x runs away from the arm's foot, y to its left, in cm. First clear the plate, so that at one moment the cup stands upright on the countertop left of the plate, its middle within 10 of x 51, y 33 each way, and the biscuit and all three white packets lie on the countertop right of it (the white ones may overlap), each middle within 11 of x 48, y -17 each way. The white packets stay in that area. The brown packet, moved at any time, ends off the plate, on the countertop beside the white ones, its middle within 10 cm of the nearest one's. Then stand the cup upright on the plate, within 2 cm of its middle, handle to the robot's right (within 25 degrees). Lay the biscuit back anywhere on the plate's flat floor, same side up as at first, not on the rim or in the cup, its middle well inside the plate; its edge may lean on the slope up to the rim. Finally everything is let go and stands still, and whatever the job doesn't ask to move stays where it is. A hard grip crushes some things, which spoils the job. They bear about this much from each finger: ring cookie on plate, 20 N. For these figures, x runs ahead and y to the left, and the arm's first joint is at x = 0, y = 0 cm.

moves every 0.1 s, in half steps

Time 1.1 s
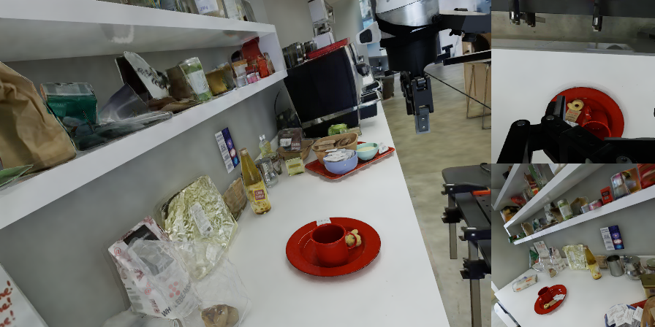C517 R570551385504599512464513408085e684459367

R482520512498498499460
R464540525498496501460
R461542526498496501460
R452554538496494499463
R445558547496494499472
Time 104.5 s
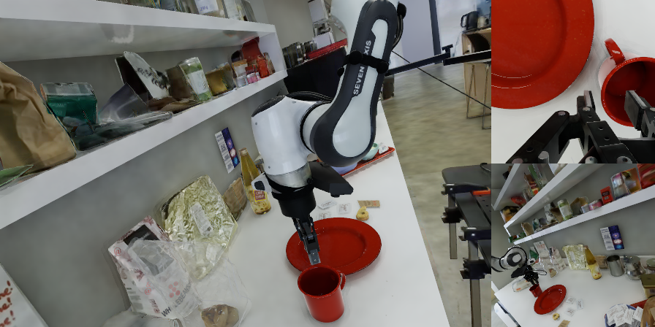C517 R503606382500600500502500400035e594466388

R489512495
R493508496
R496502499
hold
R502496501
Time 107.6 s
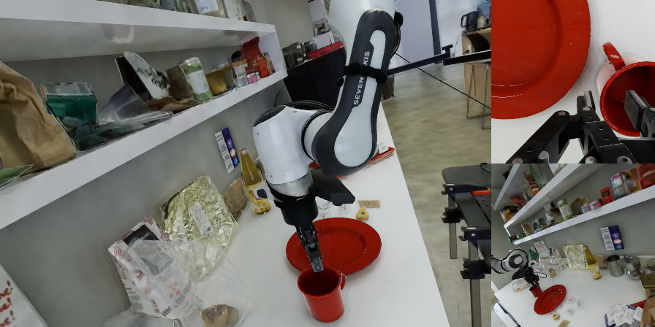C517 R504610381501600500500500400035e591468388

R485534502
R485536502
R485536502
R485534502
R485534502
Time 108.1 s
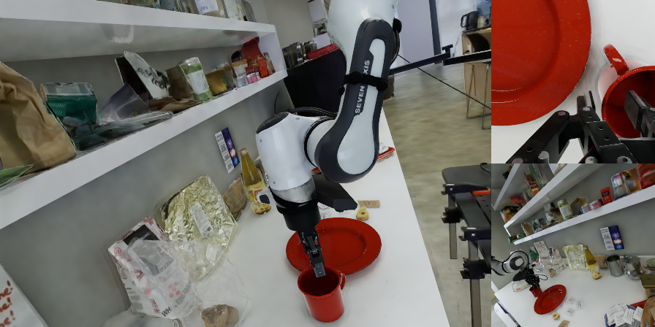C517 R504614381501600500499500400035e589470389

R482534503
R482534503
R482536503
R481534503
R481528503
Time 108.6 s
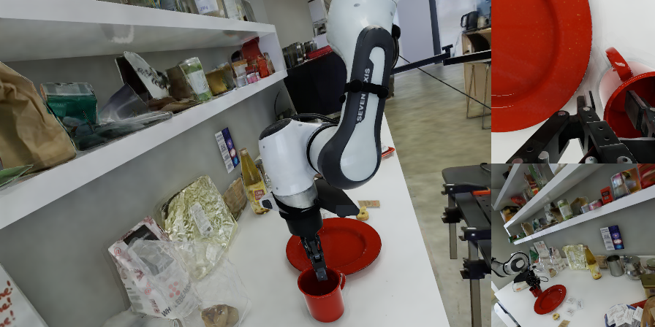C517 R504617381501600500499500400035e588471389

R481522503
R479518502
R479516502
R479516502
R482516503
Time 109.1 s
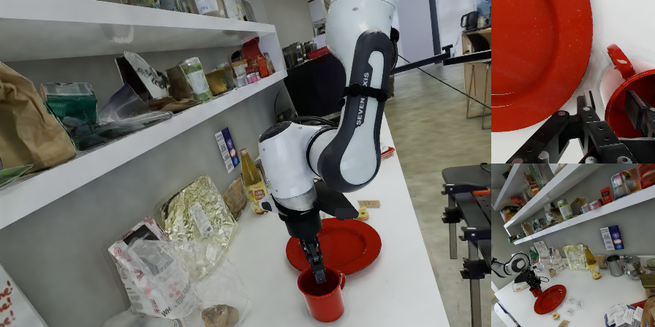C517 R503618381501600500499500400035e587472389

R487512503
R493508502
hold
hold
R502494499
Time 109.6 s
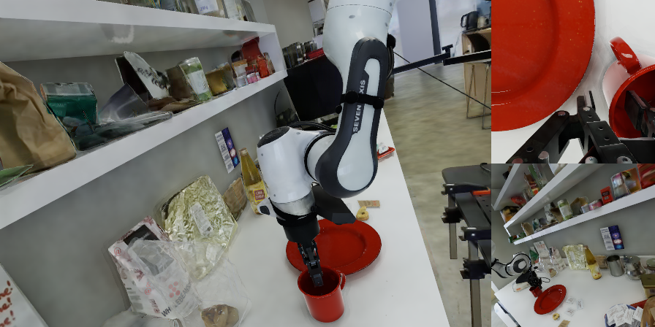C517 R501620381500600500499500400035e585474389

R502494499
R504496499
R504496499
R504496501
R504496501
R504496501
R504496501
R504496501
R504496501
R504496501
R506498500
R506498500
R506500500
hold
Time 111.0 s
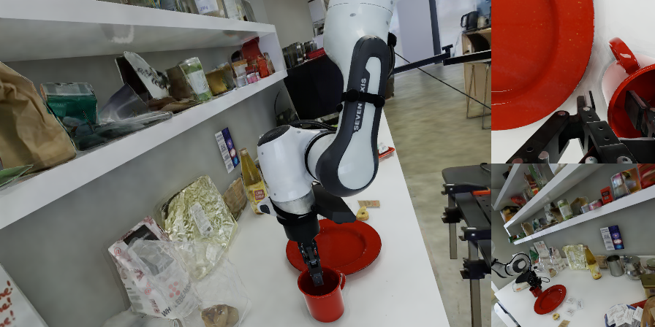C517 R502619381500600500499500400035e585474389

hold
hold
R500500500500500500464
R500500500500500500464
R500500500500500500467
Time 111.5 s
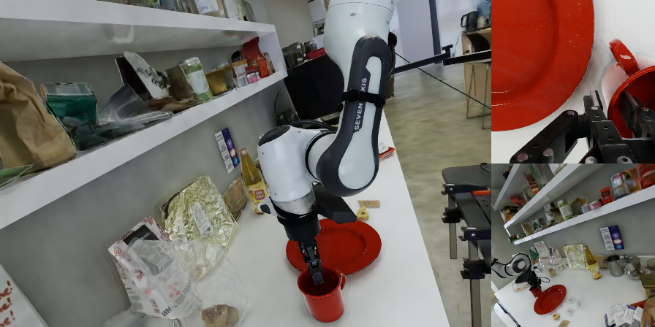C517 R502619381500600500499500400018e586473388

R500500500500500500477
R500500500500500500487
R500502500500500500489
R500502500500500500489
R500502500500500500489
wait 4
R499466502500492500490
R499432502500482500490
R506422529501474498490
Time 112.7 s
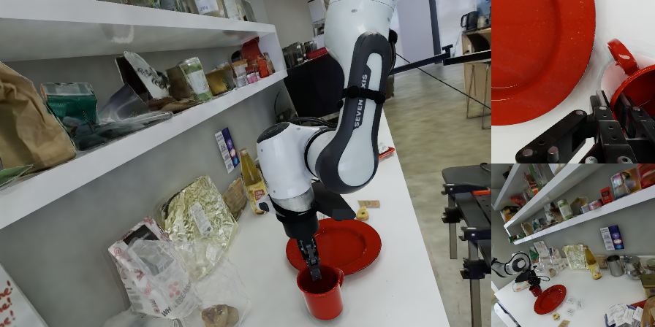C517 R502618381500600501500501400010e586473388

R516422554499466498490
R522434575499466498490
R529458589498466499490
R532476592496468499490
R533486590497468497490
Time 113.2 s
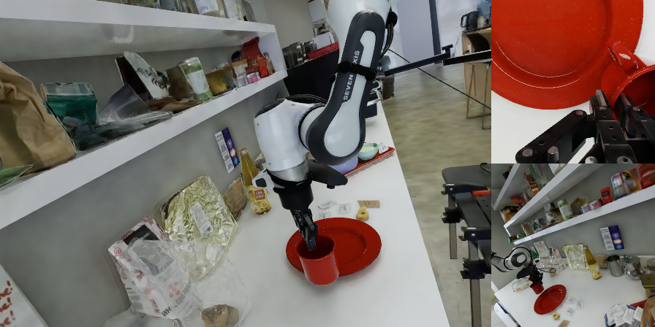C517 R505608397500600501519501402010e594467394

R522490562496474499490
R518490561498474499490
R516488563498472501490
R516488575498470501490
R512488560498476501490
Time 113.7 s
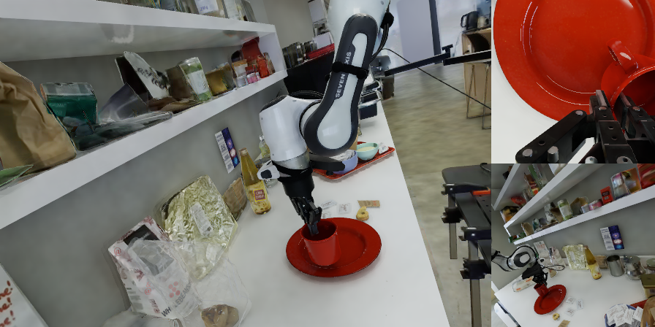C517 R509608411501600501531501405010e596466399

R512490568498476501490
R514494568498474501490
R513496570498472501490
R509496555498476501490
R503514532497478503490
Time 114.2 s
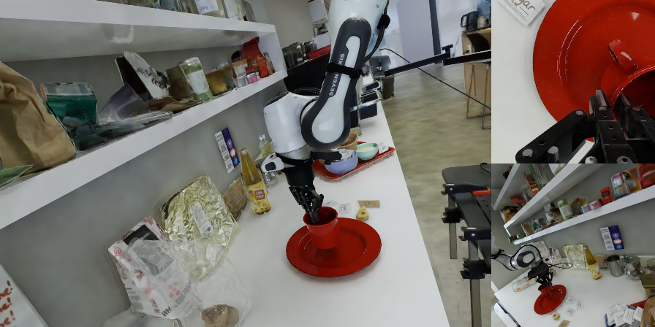C517 R513608424502600501542501409010e598466404

R497526512497478503490
R490536499497480503490
R486540498497482503490
R484532499497486503490
R481528503496488505490
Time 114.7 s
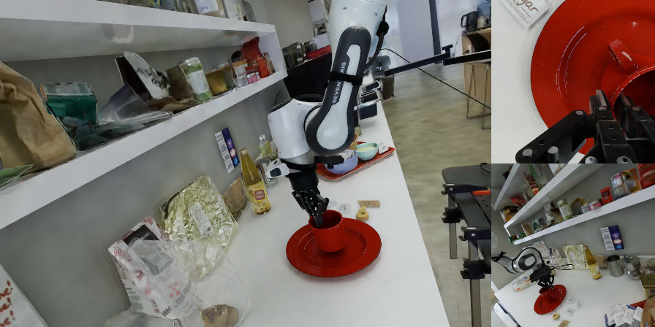C517 R515614424503600501549500413010e596468406

R478522504496492505490
R477522506496492505490
R477522506496494505490
R477524506498494506490
R477522508499494504490
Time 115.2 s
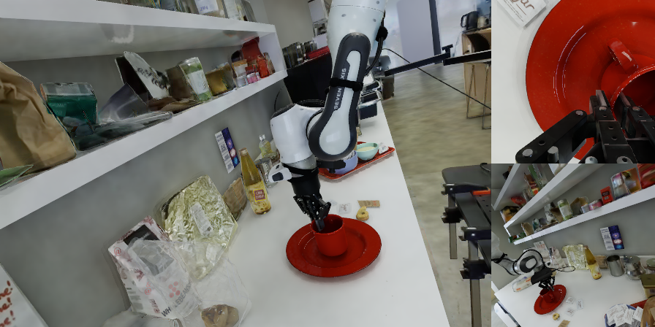C517 R515617424502600501550499413010e595470407

R477516508499494504490
R476510510499496504490
R474506509498496506490
R476504510498496506490
R476504510499496504490
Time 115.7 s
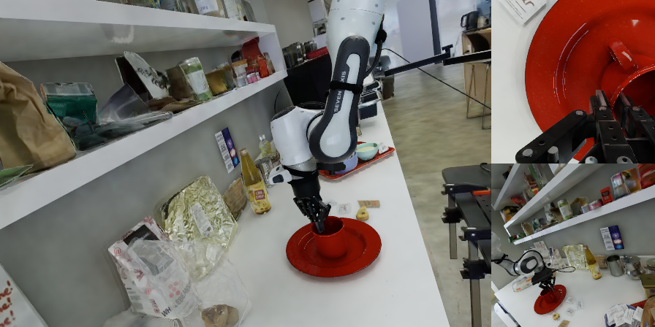C517 R514618424502600501550500414010e594471407

R481506509
R486506506
R491504502
R496502499
R501502496
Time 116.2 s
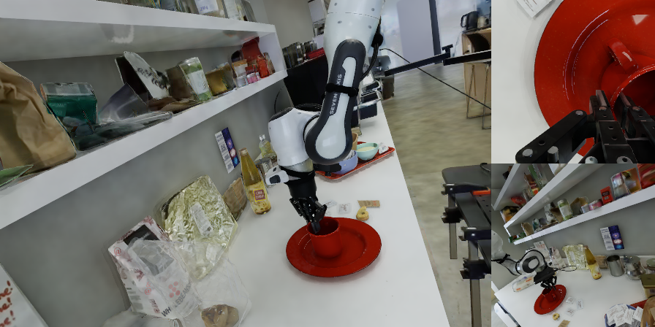C517 R512619426501600501552500415010e593472408

R504502495
R504502495
R504502495
R504502495
R504502495
R504502495
R504502495
R504502495
R504502495
R504502495
R503502497
R503502497
R503500497
R503500497500500500519
R503500497500500500519
R502500499500500500519
